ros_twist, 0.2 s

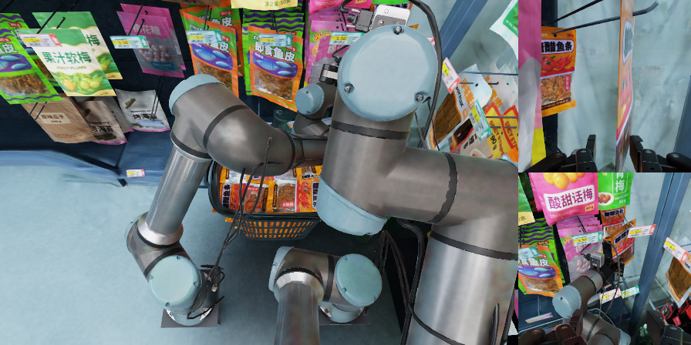R 260 -173 823, 71 -29 -64, -38 -93 0, 70. L 611 -361 561, 57 -79 -22, -80 -60 8, 40. Camera -154 24 1172, 55 -1 -84, -2 -100 0

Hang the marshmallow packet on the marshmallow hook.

right_twist: {linear: {x: 0.000, y: 0.000, z: 0.000}, angular: {x: 0.00, y: 0.00, z: 0.00}}
right_gripper: {position: 0.070}
left_twist: {linear: {x: -0.073, y: 0.097, z: 0.005}, angular: {x: 0.15, y: -0.05, z: 0.27}}
left_gripper: {position: 0.040}
